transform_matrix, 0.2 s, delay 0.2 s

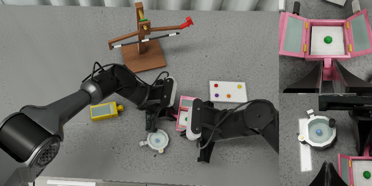R 226 -88 59, 8 61 -79, 99 -14 -1, 0. L 298 -46 19, -10 -67 -74, -99 15 0, 12. Camera -1 -5 715, 46 7 -88, 6 -100 -4
right matrix: 0.114 0.990 0.079 0.226 0.778 -0.138 0.612 -0.088 0.617 -0.008 -0.787 0.059; gripper: 0.000
left matrix: -0.116 -0.988 -0.102 0.298 -0.727 0.154 -0.669 -0.046 0.677 -0.003 -0.736 0.019; gripper: 0.012

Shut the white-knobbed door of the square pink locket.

right matrix: 0.112 0.990 0.088 0.227 0.774 -0.142 0.617 -0.089 0.624 -0.001 -0.782 0.032
left matrix: -0.109 -0.989 -0.105 0.296 -0.736 0.151 -0.660 -0.045 0.668 0.005 -0.744 0.010; gripper: 0.000
